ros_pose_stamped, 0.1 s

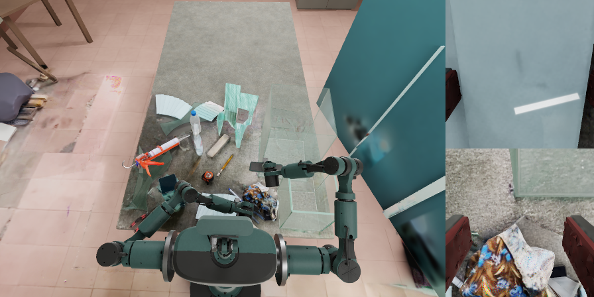R 469 -189 205, 40 -4 -91, -9 -100 0, 46. L 303 -28 37, 23 24 -94, -12 -95 -28, 65. Camera -128 -9 1357, 53 3 -85, 3 -100 -1
right_pose: {position: {x: 0.4691, y: -0.1889, z: 0.2050}, orientation: {x: 0.977, y: -0.045, z: 0.206, w: 0.009}}
right_gripper: {position: 0.0460}
left_pose: {position: {x: 0.3025, y: -0.0282, z: 0.0367}, orientation: {x: -0.982, y: 0.075, z: -0.108, w: 0.133}}
left_gripper: {position: 0.0645}

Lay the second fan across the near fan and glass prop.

right_pose: {position: {x: 0.4692, y: -0.1887, z: 0.2048}, orientation: {x: 0.977, y: -0.045, z: 0.206, w: 0.009}}
right_gripper: {position: 0.0463}
left_pose: {position: {x: 0.3025, y: -0.0281, z: 0.0357}, orientation: {x: -0.982, y: 0.075, z: -0.108, w: 0.133}}
left_gripper: {position: 0.0728}
